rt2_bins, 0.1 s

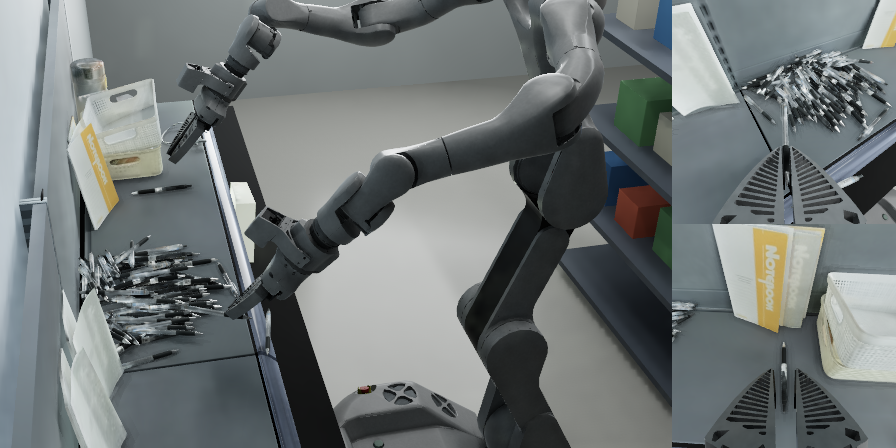R 607 -269 95, 62 3 -79, 5 -100 -1, 27. L 554 384 98, 59 -32 -74, -48 -88 0, 8. Base. Camera 688 1753 1069, -19 -84 -50, -97 22 0

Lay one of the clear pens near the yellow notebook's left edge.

0 128 128 128 128 128 128 195 129 124 128 128 128 129 251 128 128 128
